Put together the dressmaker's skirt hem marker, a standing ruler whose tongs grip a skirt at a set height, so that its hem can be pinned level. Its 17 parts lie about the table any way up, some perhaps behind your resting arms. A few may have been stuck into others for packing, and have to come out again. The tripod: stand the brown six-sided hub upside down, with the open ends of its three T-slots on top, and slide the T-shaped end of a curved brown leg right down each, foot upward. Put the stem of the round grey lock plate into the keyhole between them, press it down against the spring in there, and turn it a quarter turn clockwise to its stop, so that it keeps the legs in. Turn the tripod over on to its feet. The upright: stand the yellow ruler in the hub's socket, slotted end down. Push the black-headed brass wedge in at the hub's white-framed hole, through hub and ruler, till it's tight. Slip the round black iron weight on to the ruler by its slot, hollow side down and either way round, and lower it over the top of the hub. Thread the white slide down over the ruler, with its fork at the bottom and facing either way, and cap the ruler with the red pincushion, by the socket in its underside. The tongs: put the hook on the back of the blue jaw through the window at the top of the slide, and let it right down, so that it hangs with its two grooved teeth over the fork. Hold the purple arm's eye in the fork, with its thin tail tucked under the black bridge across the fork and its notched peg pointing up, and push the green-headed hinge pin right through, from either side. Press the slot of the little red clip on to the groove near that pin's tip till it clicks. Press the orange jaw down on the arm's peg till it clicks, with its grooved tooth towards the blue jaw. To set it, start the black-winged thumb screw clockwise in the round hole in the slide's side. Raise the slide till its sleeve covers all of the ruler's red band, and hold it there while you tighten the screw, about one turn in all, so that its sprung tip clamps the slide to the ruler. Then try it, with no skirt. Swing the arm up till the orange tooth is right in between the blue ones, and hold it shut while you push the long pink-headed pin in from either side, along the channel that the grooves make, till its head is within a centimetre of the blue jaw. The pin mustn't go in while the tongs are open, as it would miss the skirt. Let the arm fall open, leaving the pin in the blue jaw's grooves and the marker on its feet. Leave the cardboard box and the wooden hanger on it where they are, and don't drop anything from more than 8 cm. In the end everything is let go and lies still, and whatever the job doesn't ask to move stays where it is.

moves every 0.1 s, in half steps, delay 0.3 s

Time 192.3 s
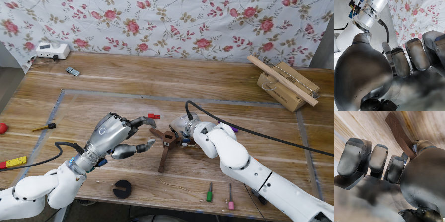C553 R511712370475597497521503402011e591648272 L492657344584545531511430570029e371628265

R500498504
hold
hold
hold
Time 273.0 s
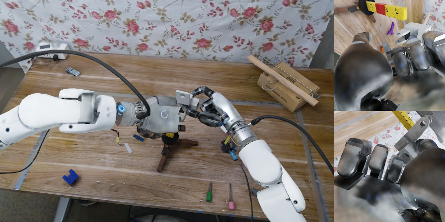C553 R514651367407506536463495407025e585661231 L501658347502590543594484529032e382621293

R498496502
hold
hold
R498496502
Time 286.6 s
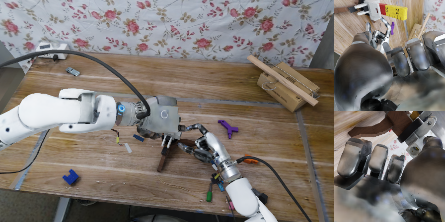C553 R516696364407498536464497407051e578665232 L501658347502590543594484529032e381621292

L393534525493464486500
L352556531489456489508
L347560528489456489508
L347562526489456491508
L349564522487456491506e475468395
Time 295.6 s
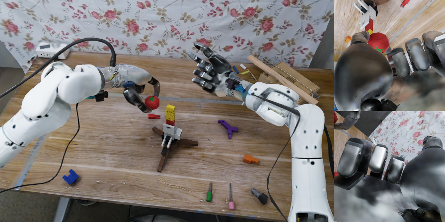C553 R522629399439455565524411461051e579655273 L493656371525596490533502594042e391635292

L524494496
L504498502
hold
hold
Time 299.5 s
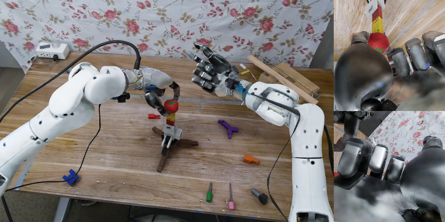C553 R522629400439455565524411461052e579655273 L504660370523597488539502592042e398637297

L498504500
L498504500
L498504500
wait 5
L500502500500500500525
L500500500500500500525
L500500498500500500520
L502496500
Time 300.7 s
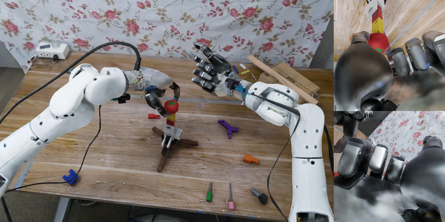C553 R522629400439455565524411461052e579655273 L504661370523597488539502592042e398637296

L496472504
L492450506
L489430513
L489426515
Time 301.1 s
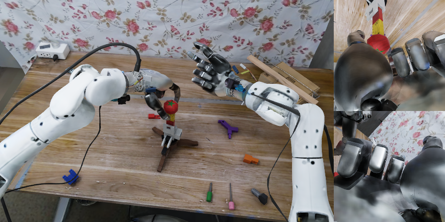C553 R522629400439455565524411461052e579655273 L504662369523596486539504592059e398637297

L493450512
L499474508
L502488502
L502490502
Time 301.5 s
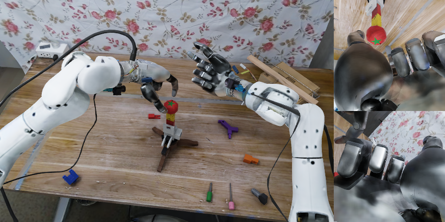C553 R522629400439455565524411461052e579655273 L501651371523597487539503592059e397634299

L502490502
L502490502
L502492502
L500494502
L500496502
hold
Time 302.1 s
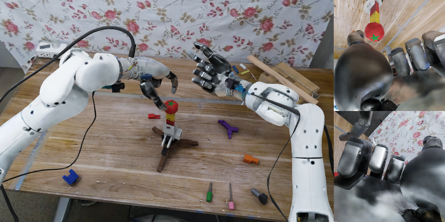C553 R522629400439455565524411461052e579655273 L502651371523597488539503592059e397633299

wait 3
L459482481500504502500
L416466463502508504500
L379498460506508506500
L365540456506508508500
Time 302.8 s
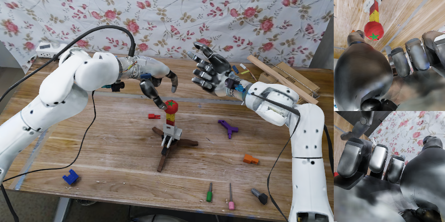C553 R522629400439455565524411461052e579655273 L501649370523596487540502592059e395633298

L363576451503508510500e398452378
L365586450501506510500e412440377
L365594450501506510500
L366600448499506510500
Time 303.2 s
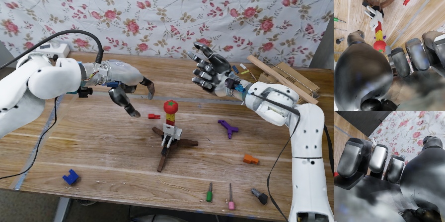C553 R522629400439455565524411461052e579655273 L481649361521597490548498588059e380627283

L370608446497506512500e474476405
L376610444497508512500e493528416
L390606447498506504500
L397604450498504502500
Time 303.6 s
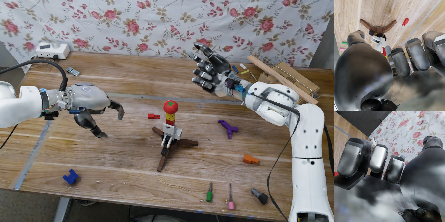C553 R522629400439455565524411461052e579655273 L457664353516598493554497584059e367616262

L405602454498504502500e513550449
L413600457498504502500e516550461
L436592468
L448586475500502500500
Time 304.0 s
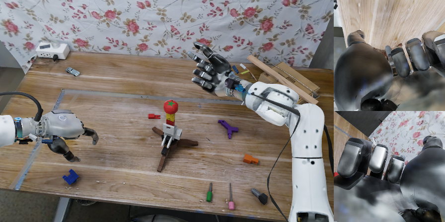C553 R522629400439455565524411461052e579655273 L435684343510599494559499580059e367622249

L463584478
L471580482
L487546491
L500516494
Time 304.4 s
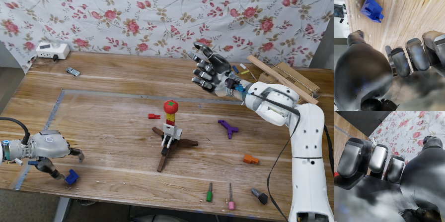C553 R522629400439455565524411461052e579655273 L422702338508600495562499579059e369630244

hold
hold
L502502498
L502502498
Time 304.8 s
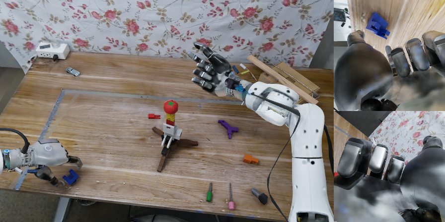C553 R522629400439455565524411461052e579655273 L419709336509599494562499579059e371633245

L502502498
L500502496
L500502498
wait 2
L489518509
L477536517
L481538517
L493532512
L502526506502502500493
L504524502500502500493
L508512499500500500492
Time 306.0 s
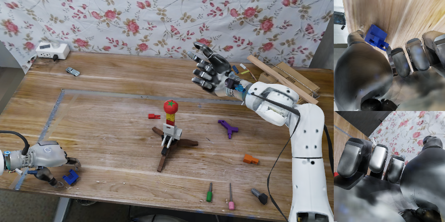C553 R522629400439455565524411461052e579655273 L416716338509599494562500579059e372635248

L508504499500500500494
L506500498500500500460
L502500500500500500460
L502500500502500500467
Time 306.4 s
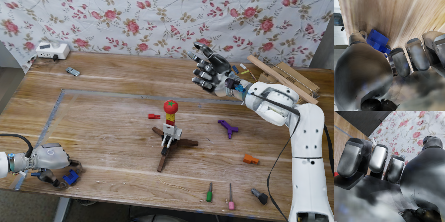C553 R522629400439455565524411461052e579655273 L417720338508599494562500578050e373637249

L500500500502500500467
L500500500500498500467
L498474502
L498450502
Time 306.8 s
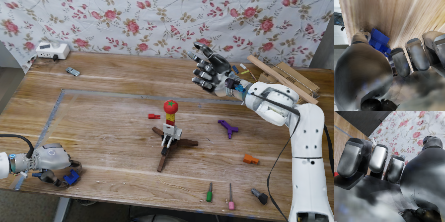C553 R522629400439455565524411461052e579655273 L417720338509599494562499578038e373637248

L496436504
L494438502
L494464500
L494488500
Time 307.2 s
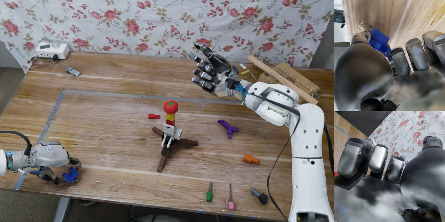C553 R522629400439455565524411461052e579655273 L418712338510599494562499579038e372635247

hold
hold
hold
hold
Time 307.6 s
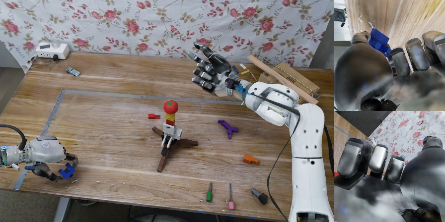C553 R522629400439455565524411461052e580655272 L417708338509599494562499579038e370632246

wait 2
R502508440504494502500 L533456508498502494490
R507514381508490503500 L567412516493504490490
R505534353506490502500 L584392525495508488490
R500544350506490502500 L584398525495508490490
R483554353508488501500e519516353 L590408526493508488490
R471566360508486501500e513506355 L596412528493508488490
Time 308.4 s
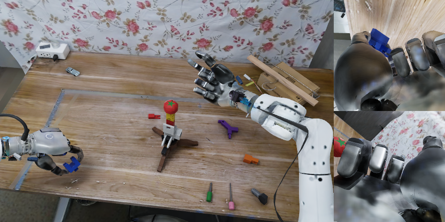C553 R522629385437450559528414457052e582658261 L426696340515598491562498578038e369629249

R442582379506484502506 L594430530495508488490e520520557
R421590399506484504506 L594442530497508488490e528536556
R397592428506484506500 L592454528497506486490
R383594453506484508500 L586462525497506486490
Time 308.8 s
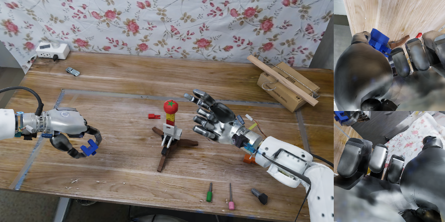C553 R516639356431445547533418452054e583663235 L446676345523596483566498575038e370626260

R382588477504486508500 L551478515497504492490
R385582489504488506500 L522490507
R402564500504490504500 L504498504
R414554505504490504500
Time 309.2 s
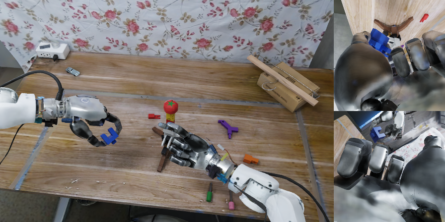C553 R499655347429441538539422451056e577665226 L459670349529594480568495573038e374630268

R424546509504492504500
R429544511504494504500
R456524507
R482506503
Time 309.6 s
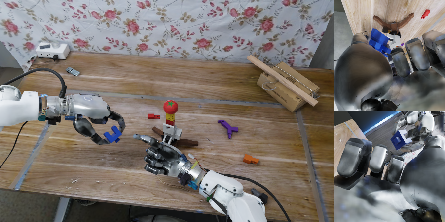C553 R480669347428438531543425451056e570668231 L461669350530593480568494573038e375631269

R498498502
hold
hold
hold
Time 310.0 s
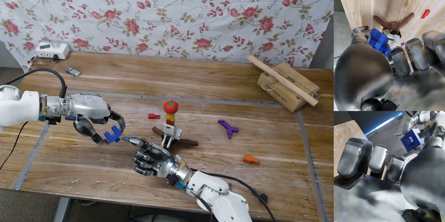C553 R473673348428437528545426450056e565669235 L461669350530593480568494573038e375631269

hold
R480498495
R463496492
R461494490
R472492498
R478490501
R480490503
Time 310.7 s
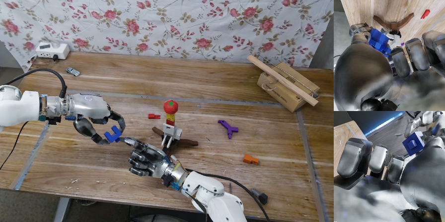C553 R469673347428437528545426450056e563670235 L461669350530593480568494573038e375631269

R488494501
R488492505498498498494
R484488507498500498494
R489484509502500500491
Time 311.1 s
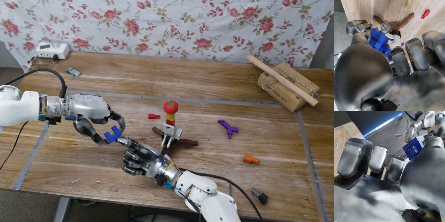C553 R465671347428437528546426450056e561670236 L461669350530593480568494573038e375631269

R494492506500500502493
R500500506500500500460
R502500502500500500460
R502500502500500500469
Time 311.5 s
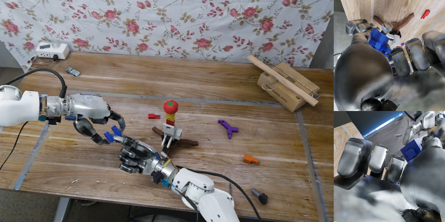C553 R462670348428437528545426451046e560670237 L461669350530593480568494573038e375631269

R502502502500500500469
R502502502500500500469
hold
hold
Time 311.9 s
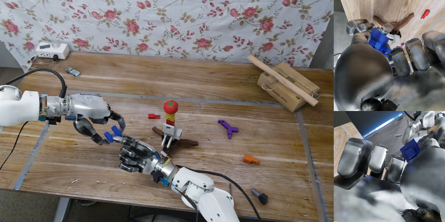C553 R462670349428437528546426451035e560670238 L461669350530593480568494573038e375631269

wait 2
L500500500500500500525
L500500500500500500525
L500500500500500500520
hold
L492476504
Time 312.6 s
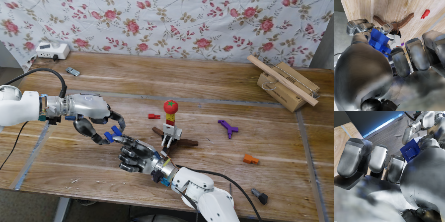C553 R462670349428437528546426451035e560670238 L461669350530593480568494573045e375631269

L487452509
L479440517
L477438519
L485462515
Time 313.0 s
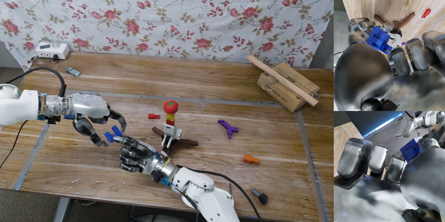C553 R463670349428437528546426451035e560670238 L461667349530593479568495573055e374630270

L493484510
L496496502
hold
hold
